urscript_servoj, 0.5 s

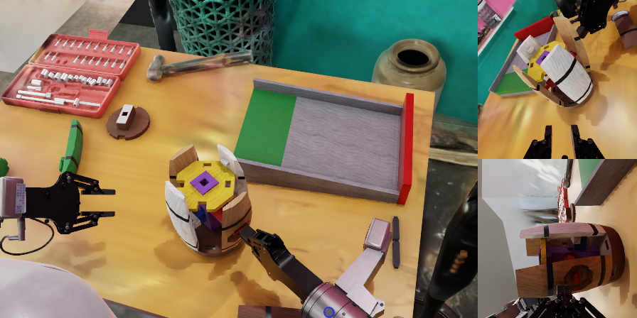R joints -24 12 6 -97 77 51 24, 349 -101 108, 60 79 -9, -6 -7 -100, 0. L joints -57 73 105 -112 -17 -13 -2, 356 113 134, 41 -78 -47, -85 -15 -50, 25. Camera 12 -202 725, 60 17 -78, 19 -98 -8
servoj([-0.4218, 0.2123, 0.1031, -1.6931, 1.3489, 0.8874, 0.4218]) # right
rq_move(255) # right
servoj([-0.9941, 1.2804, 1.8244, -1.9479, -0.2922, -0.2340, -0.0266]) # left
rq_move(166) # left

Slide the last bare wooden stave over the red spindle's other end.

servoj([-0.4020, 0.2358, 0.0610, -1.6857, 1.3916, 0.8496, 0.3884]) # right
rq_move(164) # left
